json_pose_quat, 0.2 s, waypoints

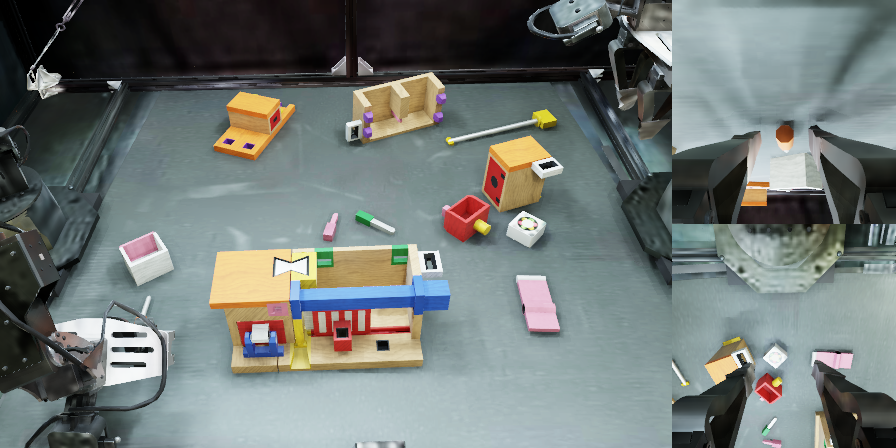R -4 -313 208, 0 0 -100, -100 1 0, 49. L -158 267 16, 63 -1 -78, 2 100 0, 33. Camera -562 8 586, 72 3 -70, 1 -100 -3
{"right": {"position": [-0.004, -0.313, 0.208], "rotation": [0.002, -0.702, 0.712, 0.001], "gripper": 0.049}, "left": {"position": [-0.158, 0.267, 0.016], "rotation": [0.332, 0.008, 0.943, -0.002], "gripper": 0.033}}

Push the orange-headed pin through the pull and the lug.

{"right": {"rotation": [0.003, -0.702, 0.712, 0.000], "gripper": 0.050}, "left": {"position": [-0.156, 0.268, 0.009], "rotation": [0.336, 0.008, 0.942, -0.001]}}
